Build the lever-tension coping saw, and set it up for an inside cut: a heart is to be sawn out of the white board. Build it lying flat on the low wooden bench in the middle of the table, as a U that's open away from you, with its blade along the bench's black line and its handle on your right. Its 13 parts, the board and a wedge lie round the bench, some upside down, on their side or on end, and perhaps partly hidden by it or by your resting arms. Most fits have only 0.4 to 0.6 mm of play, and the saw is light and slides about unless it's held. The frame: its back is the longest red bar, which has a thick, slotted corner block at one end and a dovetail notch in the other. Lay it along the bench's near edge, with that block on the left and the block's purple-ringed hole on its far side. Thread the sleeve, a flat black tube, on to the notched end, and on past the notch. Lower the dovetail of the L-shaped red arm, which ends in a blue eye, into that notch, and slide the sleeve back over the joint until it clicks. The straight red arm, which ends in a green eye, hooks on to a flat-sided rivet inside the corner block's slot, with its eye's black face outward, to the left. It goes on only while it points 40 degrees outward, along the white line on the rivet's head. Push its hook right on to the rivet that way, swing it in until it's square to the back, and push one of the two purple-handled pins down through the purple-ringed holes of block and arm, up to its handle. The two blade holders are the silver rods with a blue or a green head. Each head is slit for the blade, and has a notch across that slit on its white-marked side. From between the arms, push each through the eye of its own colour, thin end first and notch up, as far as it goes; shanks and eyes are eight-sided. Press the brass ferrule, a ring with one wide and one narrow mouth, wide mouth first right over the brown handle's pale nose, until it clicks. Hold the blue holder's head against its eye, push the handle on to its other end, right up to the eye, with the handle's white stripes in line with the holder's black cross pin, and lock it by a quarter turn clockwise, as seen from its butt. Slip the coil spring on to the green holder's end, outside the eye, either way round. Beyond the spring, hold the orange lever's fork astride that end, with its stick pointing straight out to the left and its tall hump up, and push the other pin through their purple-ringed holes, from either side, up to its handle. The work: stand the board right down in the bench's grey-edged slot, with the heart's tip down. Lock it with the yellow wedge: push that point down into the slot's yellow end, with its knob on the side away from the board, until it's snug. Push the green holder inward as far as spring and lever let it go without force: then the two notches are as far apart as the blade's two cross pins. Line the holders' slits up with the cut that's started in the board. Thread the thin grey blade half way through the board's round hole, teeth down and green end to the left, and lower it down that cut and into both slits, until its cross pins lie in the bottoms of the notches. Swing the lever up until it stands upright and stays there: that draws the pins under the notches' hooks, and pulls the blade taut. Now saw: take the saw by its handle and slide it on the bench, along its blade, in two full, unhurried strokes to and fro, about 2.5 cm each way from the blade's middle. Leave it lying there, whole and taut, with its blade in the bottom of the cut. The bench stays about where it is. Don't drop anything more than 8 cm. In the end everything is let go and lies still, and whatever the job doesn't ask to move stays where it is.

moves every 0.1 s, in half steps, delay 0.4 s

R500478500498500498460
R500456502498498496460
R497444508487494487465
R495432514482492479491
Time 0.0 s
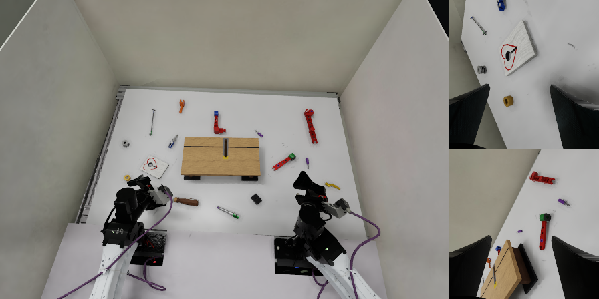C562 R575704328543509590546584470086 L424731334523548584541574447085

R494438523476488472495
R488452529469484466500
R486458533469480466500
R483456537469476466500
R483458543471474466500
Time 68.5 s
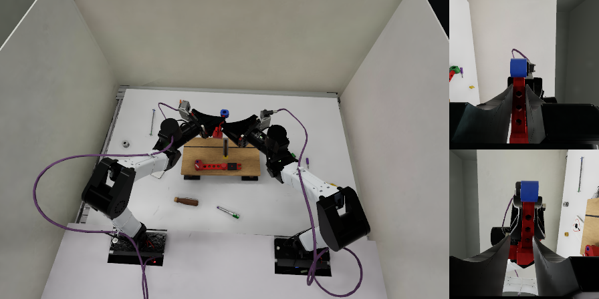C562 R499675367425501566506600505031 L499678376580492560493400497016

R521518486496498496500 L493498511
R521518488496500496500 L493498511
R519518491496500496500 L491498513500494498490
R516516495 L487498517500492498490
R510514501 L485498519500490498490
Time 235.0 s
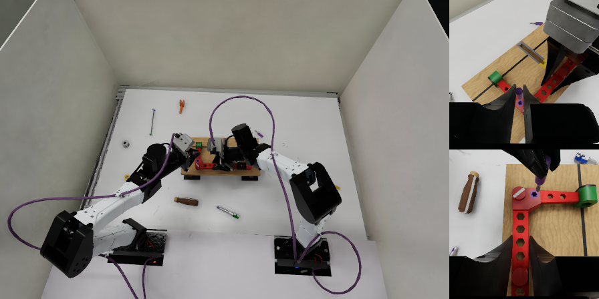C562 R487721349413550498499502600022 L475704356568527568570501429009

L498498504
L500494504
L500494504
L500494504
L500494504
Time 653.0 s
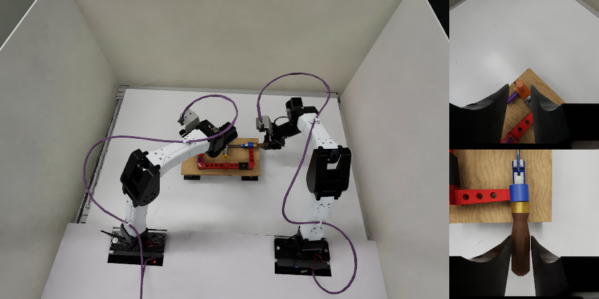C562 R540722372429571500502502600026 L463702372436541565571499570030

L523502458438562474500
L532520468446574476500
L547528479452584477500
L557526486466590476500
L566516495478596476500
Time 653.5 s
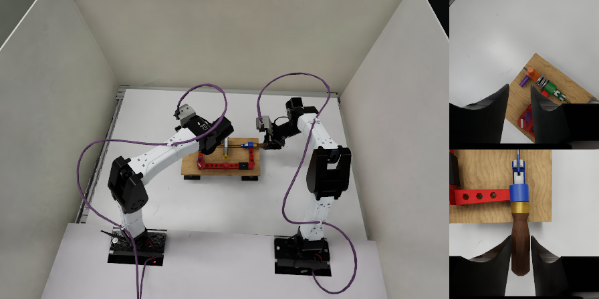C562 R540722372429571500502502600026 L462696364451562562583510556030

L568508501492598476500
L571500507502598478500
L569496513511592479500
L567492517517586481500
L564490521519574483500
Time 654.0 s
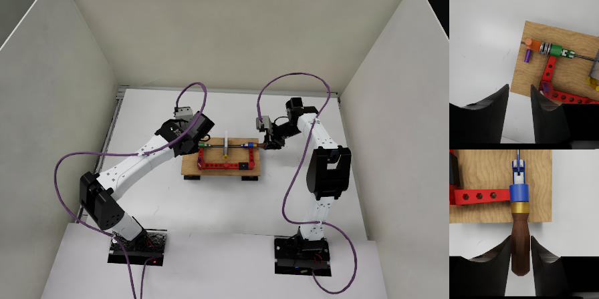C562 R540722372429571500502502600026 L463698358482578560598510517030

L560488522521566484500
L552486522519548485500
L546490521515534487500
L540490521511522487500
L535492519507516487500
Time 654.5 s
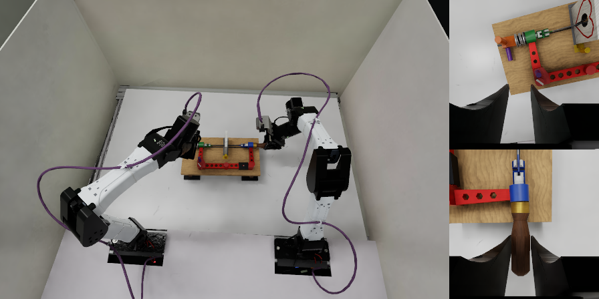C562 R540722372429571500502502600026 L468698356514577562596505473030

L531494518505512488500
L529496516505510488500
L527496516505508490500
L521498515503506492500
L515500511502504496500
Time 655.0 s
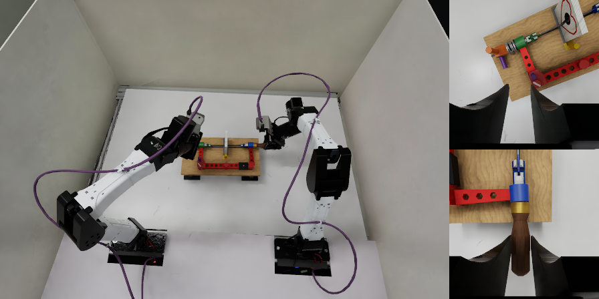C562 R540722372429571500502502600026 L470697356524574563591505460030

L509504507
L502506504
L500504502
hold
hold
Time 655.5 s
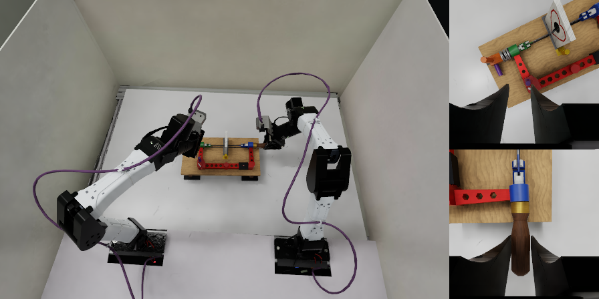C562 R540722372429571500502502600026 L473696358530571564590501456030

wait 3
R502502500
R506502502
R514502501
R520504501
R526504502
R528504500
R532504500
R532504502
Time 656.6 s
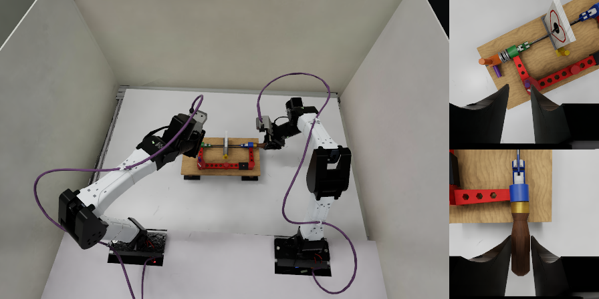C562 R540722372429571500502502600026 L474697359530571563590501456030

R530502502
R528502504
R526502504
R525502506
R521502507
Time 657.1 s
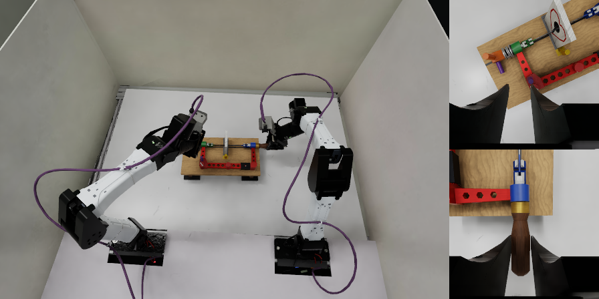C562 R543722372429571500502502600026 L473697359530572563590501456030

R517502509
R515502509
R515502509
R515502509
R513502507
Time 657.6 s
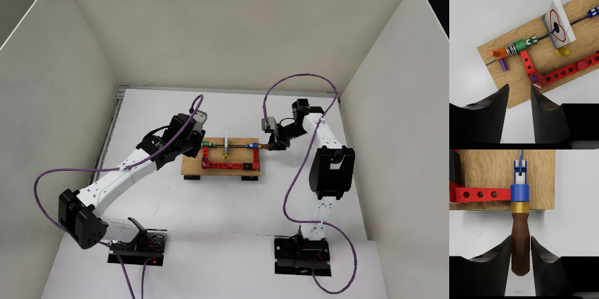C562 R545722371429571500502502600026 L473697359530571563590501456030

R511502507
R506502506
R504502506
R502502504
R502502504
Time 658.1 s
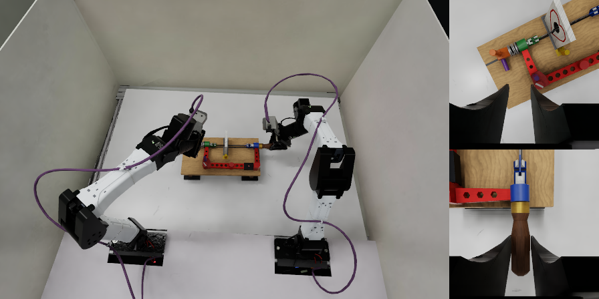C562 R546722371429570499502503600026 L473697359530571563590501456030

R502502504
R502502504
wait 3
R502502500500498498490
R502502500500496498490
R500502500
R498502498
R490502497
R482502497
R472502498
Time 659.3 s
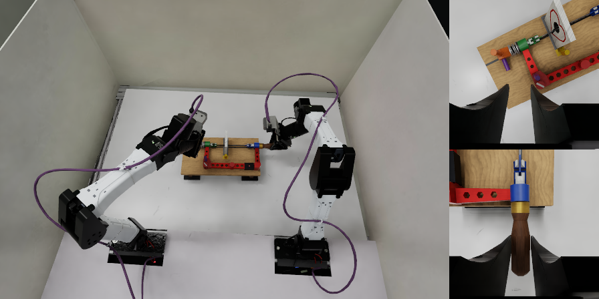C562 R547722372429570499501503600026 L473697359530571563590501456030

R462502499
R454502499
R444502500
R444502500
R442500496
R445500494
R445500492
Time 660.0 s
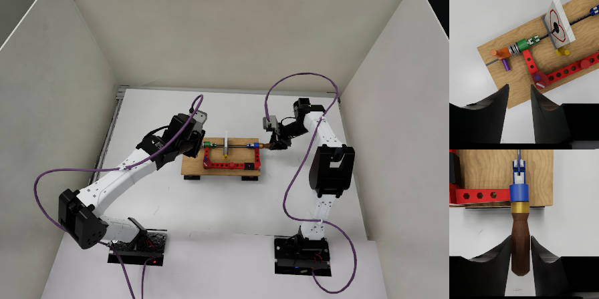C562 R546722372429571499502504600026 L473697359530571563590501456030

R449500492
R449500492
R449500490
R449500490
R449500490
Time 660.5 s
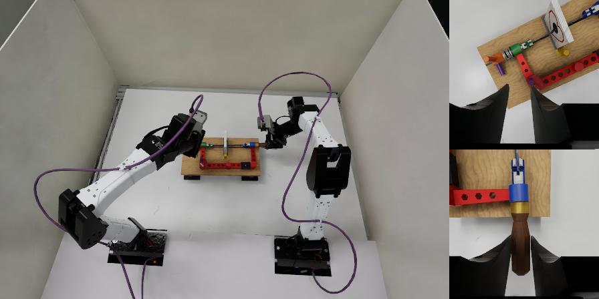C562 R542723373431572499502503600026 L473697359530571563590501456030

R451500489
R455500489
R459500489
R461500489
R461500489
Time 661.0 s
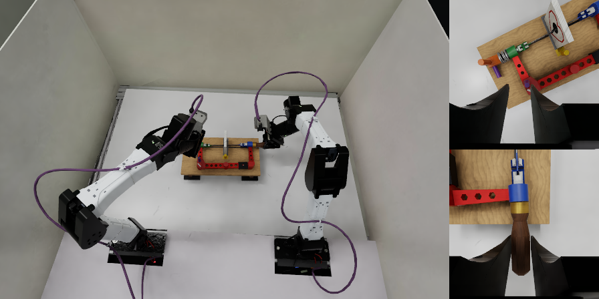C562 R539723373431572499502503600026 L473697359530571563590501456030

R461500489
R465500490
R473500490498498506490
R475500490498496506490
R475500492498496506490
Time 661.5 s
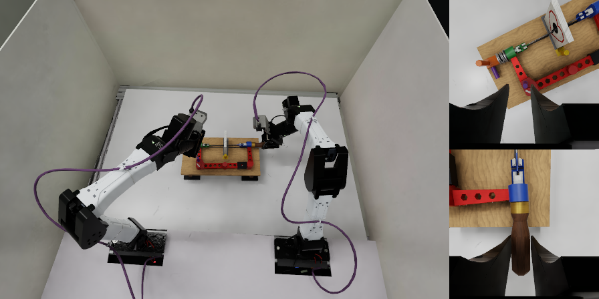C562 R538723373431573500502502600026 L473697359530571563590501456030

R477500492498496506490
R475500490498496506490
R475500492498496506490
R477500492498496506490
R477500492498496506490
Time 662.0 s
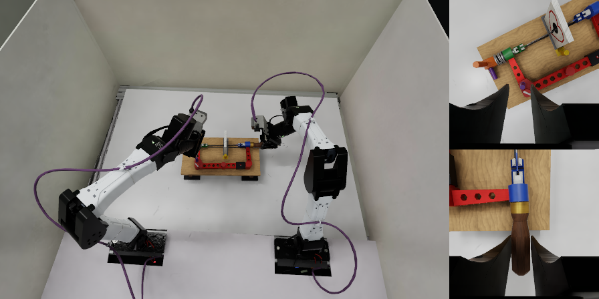C562 R537723373432573501502501600026 L473697359530571563590501456030

R475500492498496506490
R475500492498496506490
R475500492498496506490
R487500493498496506490
R496500496498494506490
R498500496498494506490
R498500496498494506514
R498500496498494506508
R498500496496494506507
R497500492496494506500
R497500492496494506500
R497496492496494506500
R499496492496496506500
R502498494
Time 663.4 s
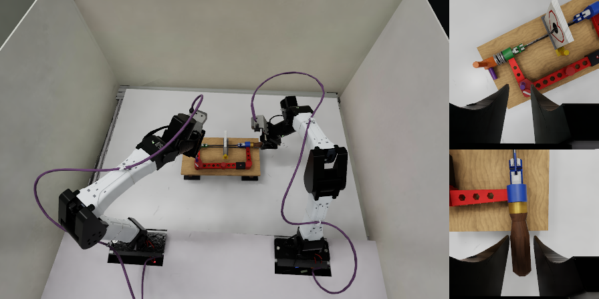C562 R537723373432573501502501600034 L473697359530571563590501456030

R501496492
R502498494
R504498496
R504498500498502498480
R502500500500502498480
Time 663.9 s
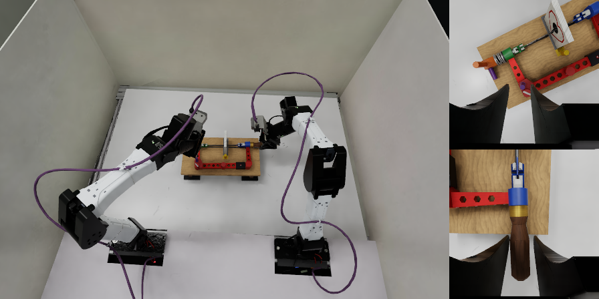C562 R536723373429571499499500600034 L473697359530571563590501456030

R502500502500502498486
R502500502500502498489
R502500502500500498489
R502500502500500498489
R506500502
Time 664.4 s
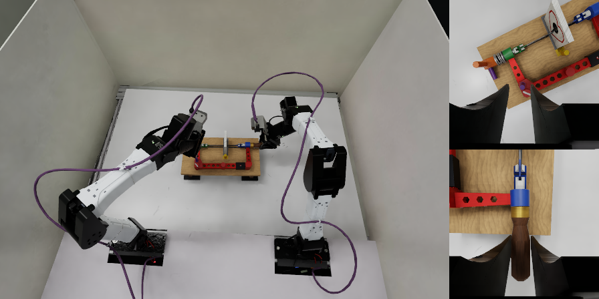C562 R536722373429570498499501600026 L473697359530571563590501456030

R508500501
R508500501
R508500501
R506500502
R504500502
R498500502
R492500503
R488500501
R482500501
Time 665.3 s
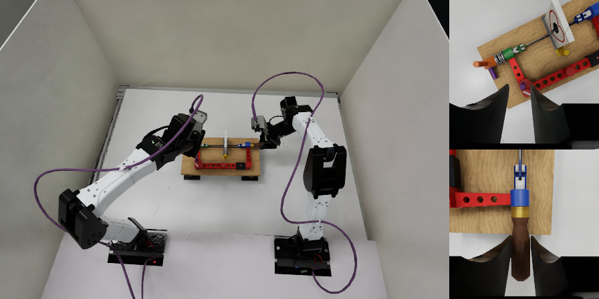C562 R536722372429571497499502600026 L473697359530571563590501456030

R484500503
R484500503
R484500503
R484500501
R484500501
R484500501
R484500501
R484500501
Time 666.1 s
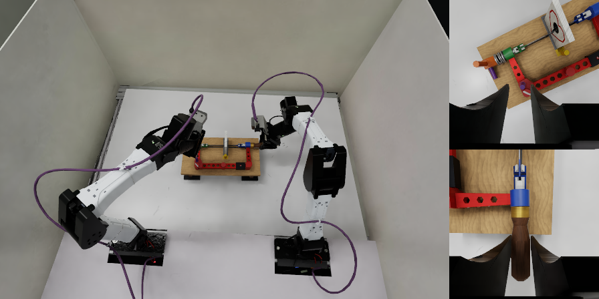C562 R536722372429571497500503600026 L473697359530571563590501456030

R486500501
R492500501
hold
hold
hold
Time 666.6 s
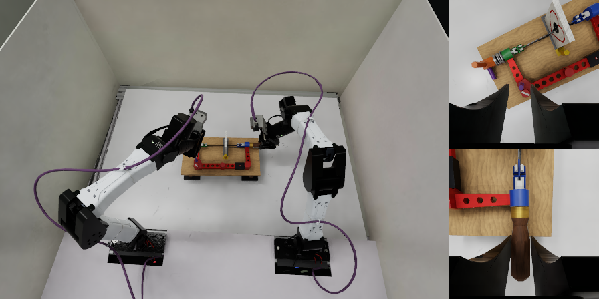C562 R535723372429571498500503600026 L473697359530571563590501456030

R504500500
R508500499
R516500499
R522502498
R534502500
R544502499
R552502496
R562500500
R568502497
R566500497
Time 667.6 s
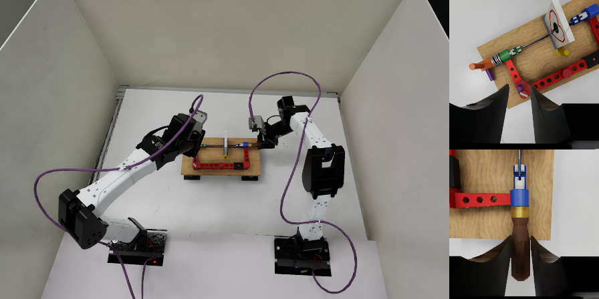C562 R534723373430571498498502600026 L473697359530571563590501456030

R558500500
R554500500
R544500501
R538502501
R530502500
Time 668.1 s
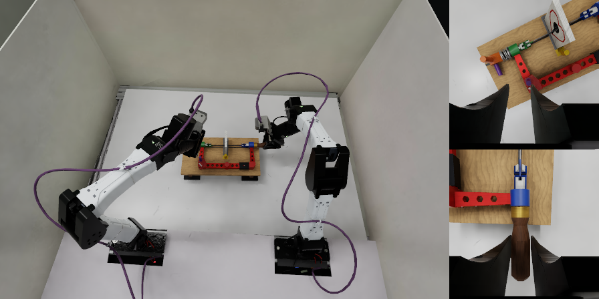C562 R540723373429571498498501600026 L473697359530571563590501456030

R526502500
R524502500
R524502500
R520502501
R516502501
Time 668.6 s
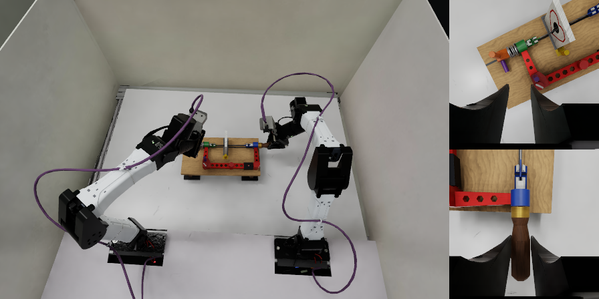C562 R544722373430571498498500600026 L473697359530571563590501456030

R500502500
R488500499
R476500500
R468500500
R458500501
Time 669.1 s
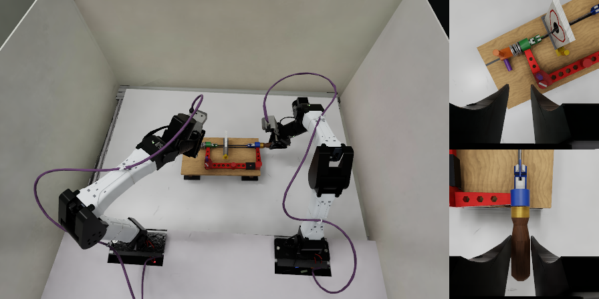C562 R546722373430571498498501600026 L473697359530571563590501456030

R448500500
R450500500
R450500498
R456500497
R460500495
R462500495
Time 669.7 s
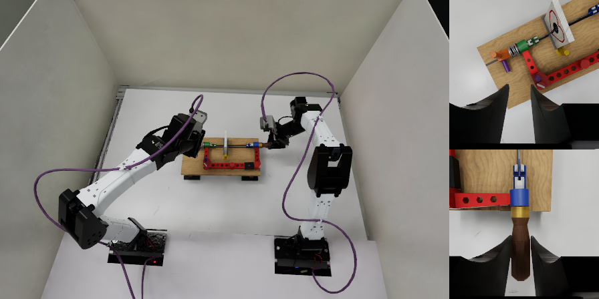C562 R543723373430572498499502600026 L473697359530571563590501456030

R460500495
R458500495
R460500495
R460500495
R464500495
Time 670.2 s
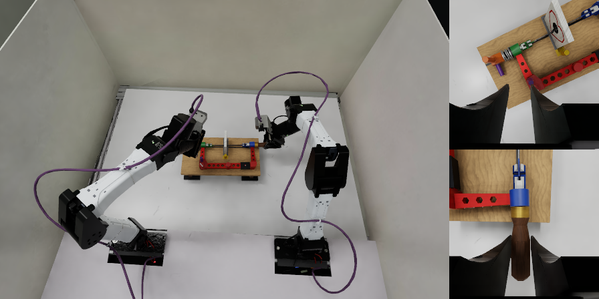C562 R540723373431572498499503600026 L473697359530571563590501456030

R468500494
R471500494
R473500494
R473500494
R473500494
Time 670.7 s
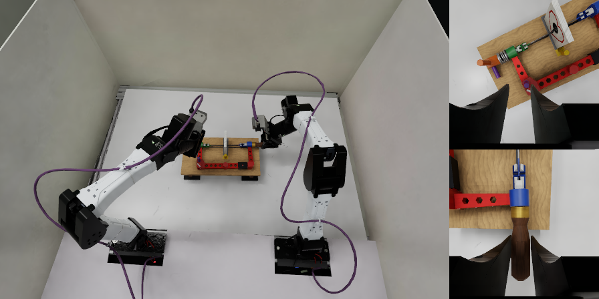C562 R538723373431572498499503600026 L473697359530571563590501456030

R476500496
R482500495
R490500497
R496500496
R496500496
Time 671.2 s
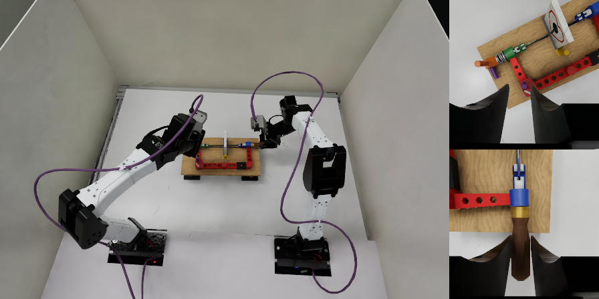C562 R535723373431572498499502600026 L473697359530571563590501456030

R496500496
R496500496
R496500496
R496500496
R496500496
R496500496
R498500496
R498500496
R500500496
R504500496
R512500497
R518500497
R530500496
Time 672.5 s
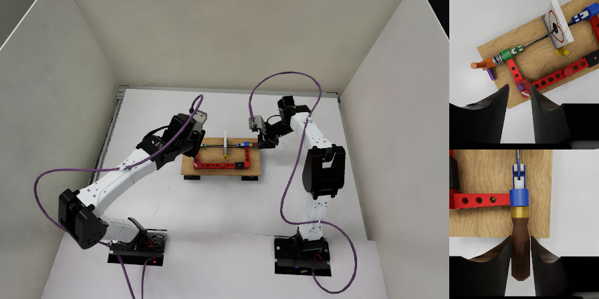C562 R535723373430572499500501600026 L473696359530571563590501456030

R540500497
R550500498
R558500498
R566500499
R568502501
R562502502
R556502502
R550500502
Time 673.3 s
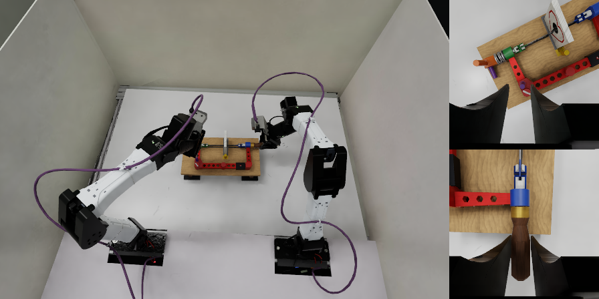C562 R538722372429570498499501600026 L473696359530571563590501456030

R546498505
R540498505
R536498505
R536498505500500494490
R536498505500500494490
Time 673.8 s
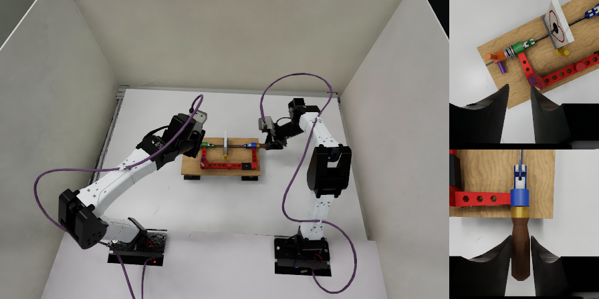C562 R543723372428569498499502600026 L473696359530571563590501456030

R532498506500500494490
R526498504502502494490
R510498503502502494490
R498498502502500494490
R490498503502500494490
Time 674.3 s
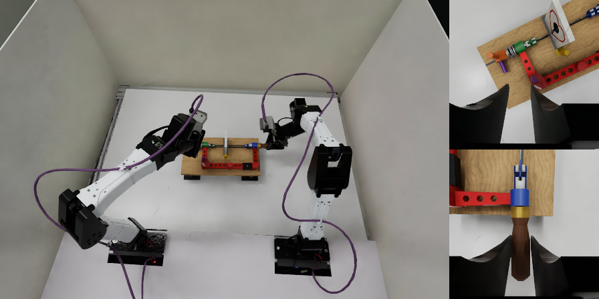C562 R544723372428569497499502600026 L473696359530571563590501456030

R488498505502502494490
R484498505502502494490
R480498503504502494490
R474498504504500494490
R474498502504500494490
R476498502504500494490
R482498501
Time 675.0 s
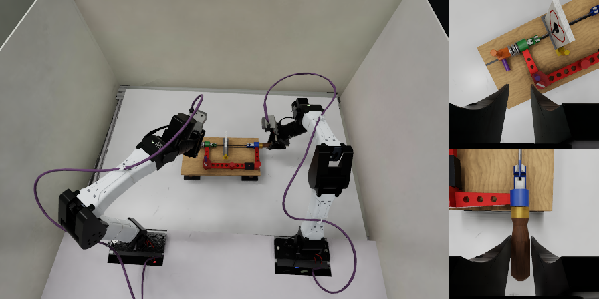C562 R545723372428569497500503600026 L473696359530571563590501456030

R488498499
R490498499
R490498501
R490498501
R492498499
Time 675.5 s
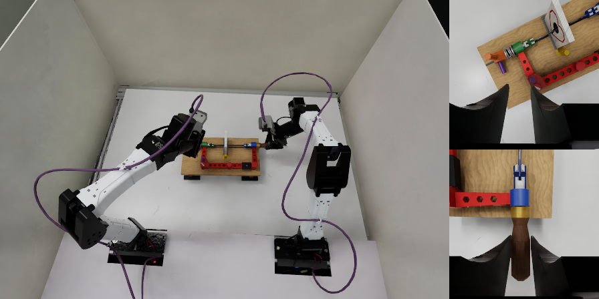C562 R542723372428569497499503600026 L473696359530571563590501456030

R492498499
hold
hold
R504498500
R506500500
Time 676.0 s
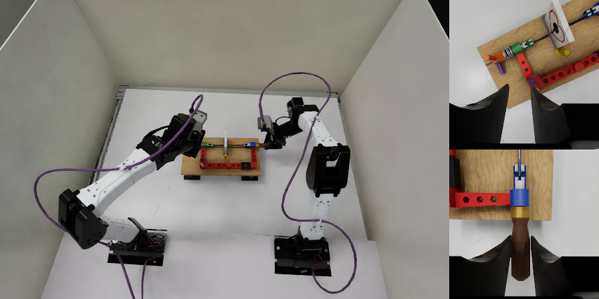C562 R541723372428570498499503600026 L473696359530571563590501456030

R506500500
R506500500
R506500500
R506500500
R506500500
R506500500
R502500500
R500500500
R494500500
R486500501
R478500502
R470500500
R464500499
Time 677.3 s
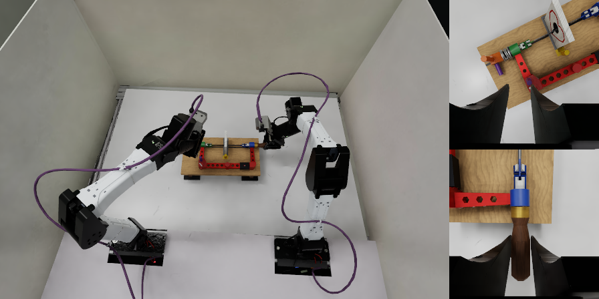C562 R540723372430571499500502600026 L473696359530571563590501456030

R462502499
R466502498496500506490
R468502498496500506490
R468502498496500506490
R468502498496500506490
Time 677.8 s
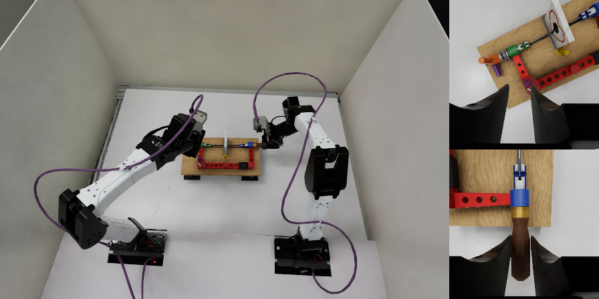C562 R538722373431573499500501600026 L473696359530571563590501456030

R470502498496500506490
R472502498496500506490
R476502498496500506490
R478502498496500506490
R480502497496498506490
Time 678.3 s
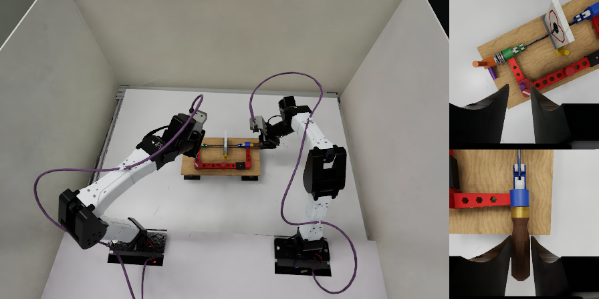C562 R535722373431573499500501600026 L473696359530571563590501456030

R480502497496498506490
R482502497498498506490
R482502497498498506490
R482502497496498506490
R486502497496500506490
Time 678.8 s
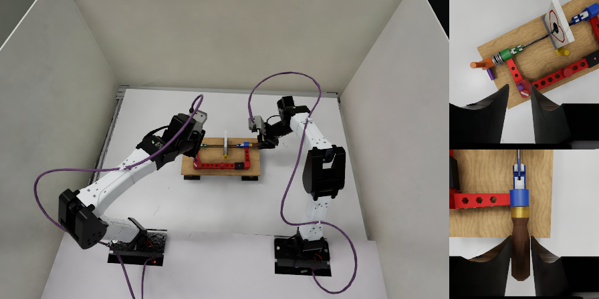C562 R534722373431573499500501600026 L473696359530571563590501456030

R490502499496500506490
R494500500
R496500500
R496502500
hold
hold
